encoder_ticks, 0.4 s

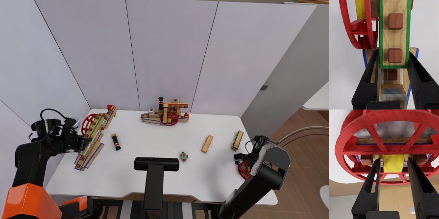R joints -36 103 -64 43 -13 -110, 207 -529 32, -8 -26 -96, 95 -30 0, 33. L joints 21 71 -77 55 -25 27, 241 339 240, 67 -19 -71, -27 -96 1, 31. Camera -100 -13 808, 70 -1 -72, 3 -100 4
1633,3223,1324,2538,1897,802,33,2284,2851,1168,2675,1760,2352,31

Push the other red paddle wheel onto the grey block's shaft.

1633,3214,1308,2563,1904,799,0,2252,2852,1181,2668,1765,2346,0
